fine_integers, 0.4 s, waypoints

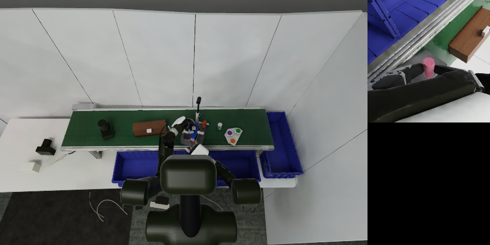R 336 -3 88, 61 49 -62, 17 68 71, 15, tips -4 128 169, -7 163 174, -15 118 112, -34 121 109, -54 124 107. L 459 -39 126, -15 -84 -53, 98 -19 1, 23, tips 5 132 166, 8 175 171, 20 125 109, 38 127 108, 58 129 106. Camera -161 9 1270, 51 2 -86, -1 -100 -2
33633,-255,8780,5501,23688,9260,1518,-438,12834,16875,-720,16288,17399,-1490,11836,11152,-3417,12082,10908,-5397,12369,10742,45926,-3911,12615,17823,14589,-9785,2277,549,13192,16563,776,17480,17053,1953,12490,10857,3818,12662,10836,5774,12912,10568

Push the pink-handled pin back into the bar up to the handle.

35237,-851,9064,5611,23588,9166,0,-447,12797,16893,-720,16286,17398,-1490,11836,11152,-3417,12082,10908,-5395,12369,10731,45936,-3892,12668,17818,14586,-9773,0,546,13135,16591,773,17441,17042,1953,12490,10857,3818,12662,10836,5774,12912,10568
